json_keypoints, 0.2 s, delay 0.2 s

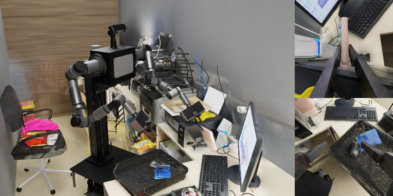R 522 -270 189, 60 24 -76, 37 -93 0, 79. L 686 87 149, 67 -5 -74, -46 -82 -35, 15. Camera 1286 -1482 964, -52 78 -34, 83 56 0
{"right": {"points": [449.4, -298.9, 280.4, 503.3, -223.9, 189.2, 540.3, -315.5, 189.3]}, "left": {"points": [605.8, 93.5, 238.0, 678.4, 72.5, 143.2, 694.5, 101.4, 155.7]}}

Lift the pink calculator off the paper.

{"right": {"points": [449.6, -300.2, 279.9, 504.1, -225.9, 188.5, 540.6, -317.9, 189.0]}, "left": {"points": [596.7, 73.4, 240.6, 671.6, 59.1, 147.4, 680.8, 75.8, 154.5]}}
